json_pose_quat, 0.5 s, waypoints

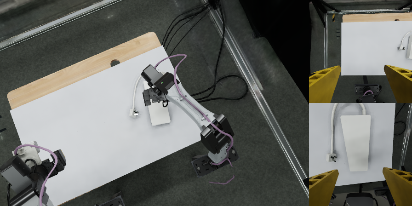R 343 -161 130, 3 5 -100, -22 -97 -5, 94. L 278 321 315, 47 -1 -88, 0 -100 1, 94. Camera 125 -34 1295, 18 -8 -98, -42 -91 0
{"right": {"position": [0.343, -0.161, 0.130], "rotation": [0.026, -0.994, 0.109, -0.010], "gripper": 0.094}, "left": {"position": [0.278, 0.321, 0.315], "rotation": [0.007, 0.970, 0.001, 0.244], "gripper": 0.094}}

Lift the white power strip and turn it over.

{"right": {"position": [0.345, -0.149, 0.105], "rotation": [0.036, -0.992, 0.121, 0.000]}}
